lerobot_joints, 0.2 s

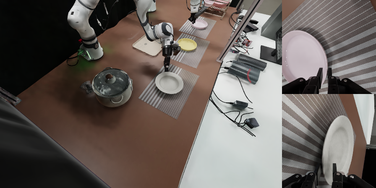R joints 30 44 -3 -101 -69 118 47, 644 -400 53, 40 -74 -54, 28 -46 84, 26. L joints -16 29 -4 -114 38 141 -20, 603 391 64, 17 32 -93, -45 -81 -36, 14. Camera 825 -1094 762, -28 47 -84, 86 52 0
{"right_j1.pos": 30.3, "right_j2.pos": 44.0, "right_j3.pos": -3.0, "right_j4.pos": -101.0, "right_j5.pos": -69.1, "right_j6.pos": 117.7, "right_j7.pos": 46.8, "right_grip.pos": 30, "left_j1.pos": -15.9, "left_j2.pos": 28.9, "left_j3.pos": -3.6, "left_j4.pos": -114.2, "left_j5.pos": 37.8, "left_j6.pos": 140.6, "left_j7.pos": -19.6, "left_grip.pos": 16}

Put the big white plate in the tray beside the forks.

{"right_j1.pos": 29.9, "right_j2.pos": 46.1, "right_j3.pos": -4.0, "right_j4.pos": -99.7, "right_j5.pos": -72.0, "right_j6.pos": 120.2, "right_j7.pos": 48.1, "right_grip.pos": 30, "left_j1.pos": -15.9, "left_j2.pos": 28.9, "left_j3.pos": -3.6, "left_j4.pos": -114.2, "left_j5.pos": 37.8, "left_j6.pos": 140.6, "left_j7.pos": -19.6, "left_grip.pos": 16}
